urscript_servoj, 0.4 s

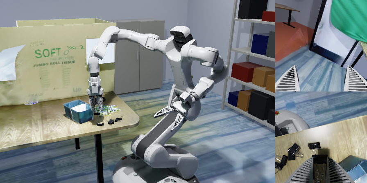R joints 44 -49 -125 -101 69 -60 32, 368 -226 92, 5 10 -99, 88 -48 0, 29. L joints 141 -18 -9 -167 -16 31 -11, 212 266 156, 93 2 -38, 14 -94 30, 119. Base. Camera 1108 1216 816, -56 -75 -34, -80 60 0
servoj([0.7641, -0.8536, -2.1835, -1.7655, 1.2062, -1.0513, 0.5533]) # right
rq_move(193) # right
servoj([2.4604, -0.3213, -0.1564, -2.9062, -0.2770, 0.5330, -0.1900]) # left
rq_move(2) # left
set_base([0.000, 0.000, 0.0000])

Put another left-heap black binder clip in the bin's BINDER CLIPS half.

servoj([0.7671, -0.8551, -2.1850, -1.7687, 1.2019, -1.0555, 0.5546]) # right
rq_move(227) # right
set_base([0.000, 0.000, -0.0006])
